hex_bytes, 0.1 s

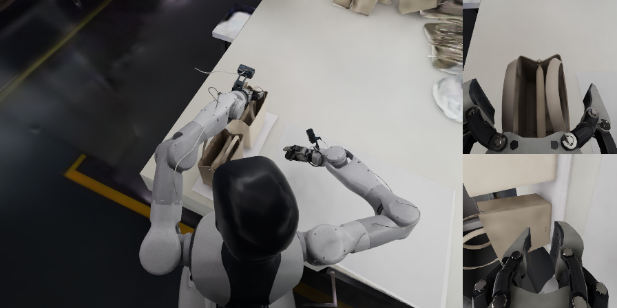R 247 1122 628, -73 50 46, 45 86 -23, 25. L 77 943 856, 38 47 80, 90 0 -43, 124. Camera 1285, -1 88 48, 100 1 0

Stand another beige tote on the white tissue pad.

800800800800800800CBC80B7FE7F5800800800018
